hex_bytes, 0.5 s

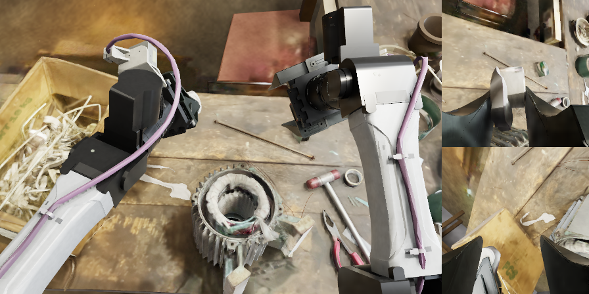R 125 537 384, -14 84 52, 38 53 -75, 67. L -52 559 394, 27 42 87, 87 -50 -3, 30. Camera 839, 2 88 48, 100 -2 0

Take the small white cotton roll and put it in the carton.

9C3A8485D6DF8AB7CB3C69005E577B978772926FFF
